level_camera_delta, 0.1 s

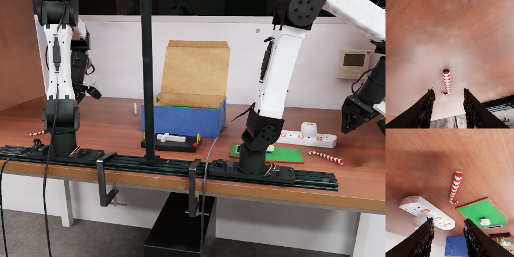R 411 261 826, -21 91 35, -77 7 -63, 32. L -428 290 1121, -23 95 -23, 63 -4 -78, 32. Camera 367, 0 31 95, 100 -1 0

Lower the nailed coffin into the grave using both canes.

R498515487497508505501 L488499503499496508501
